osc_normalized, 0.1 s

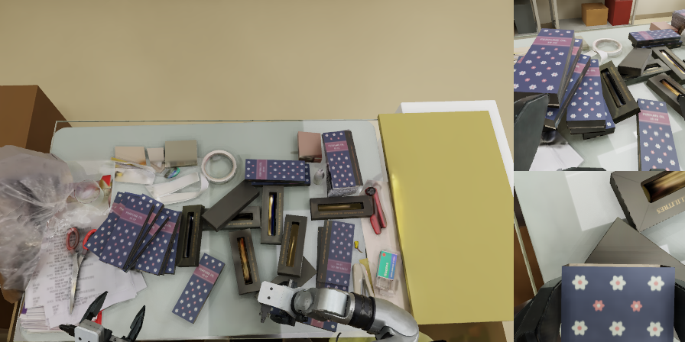R 175 -49 68, 12 42 -90, 96 -29 -1, 61. L 167 273 208, 89 -37 -25, -37 -93 5, 81. Camera 77 8 1117, 38 -2 -92, -2 -100 1

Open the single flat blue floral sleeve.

[-0.053, -0.039, -0.002, 0.004, 0.009, 0.141, -0.41, 0.000, 0.000, 0.000, 0.000, 0.000, 0.000, -1.00]
